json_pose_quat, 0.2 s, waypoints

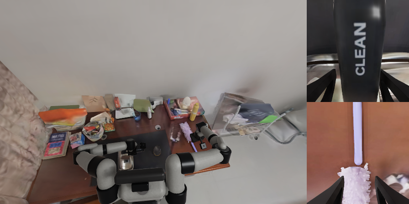R 356 -417 110, 1 0 -100, -23 97 0, 44. L 306 111 85, -2 6 -100, -100 -8 1, 59. Camera -111 -49 1178, 65 -3 -76, -6 -100 -1
{"right": {"position": [0.356, -0.417, 0.110], "rotation": [0.004, -0.118, 0.993, -0.001], "gripper": 0.044}, "left": {"position": [0.306, 0.111, 0.085], "rotation": [0.016, -0.733, 0.680, 0.026], "gripper": 0.059}}

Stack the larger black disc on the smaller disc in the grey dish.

{"right": {"gripper": 0.045}, "left": {"position": [0.309, 0.111, 0.085], "rotation": [0.019, -0.733, 0.680, 0.024], "gripper": 0.060}}
